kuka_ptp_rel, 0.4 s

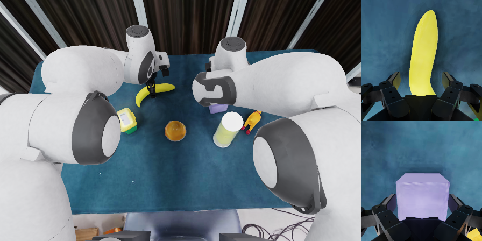R joints 11 31 0 -116 0 146 -47, 589 -131 48, 0 0 -100, 23 -97 0, 85. L joints -5 43 -3 -99 3 140 19, 655 152 23, -2 1 -100, -96 -27 2, 70. Camera 139 -3 871, 40 3 -92, 2 -100 -2

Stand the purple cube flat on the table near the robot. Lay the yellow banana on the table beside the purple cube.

R: PTP_REL {A1 -0.18, A2 0.28, A3 0.12, A4 0.24, A5 0.18, A6 -0.16, A7 0.13}
R: GRIP(45.0)
L: PTP_REL {A1 0.03, A2 0.37, A3 -0.07, A4 0.42, A5 0.01, A6 -0.27, A7 0.23}
L: GRIP(30.0)
